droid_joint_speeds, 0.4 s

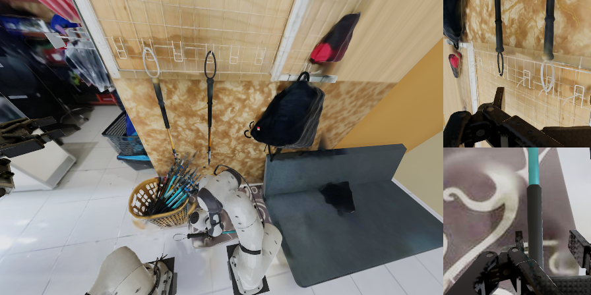R joints 34 42 2 -145 -67 162 14, 211 -95 261, -6 -36 -93, -100 7 4, 51. L joints -48 -76 41 -118 -11 125 43, 369 386 1189, 65 -76 -5, 76 65 -2, 88. Camera -30 -20 1462, 68 -18 -71, -18 -98 9

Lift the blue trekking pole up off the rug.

[0.23, 0.59, -0.36, 0.36, -0.57, 0.33, 0.55, 0.42, 0.00, 0.00, 0.00, 0.00, 0.00, 0.00, 0.00, 0.00]
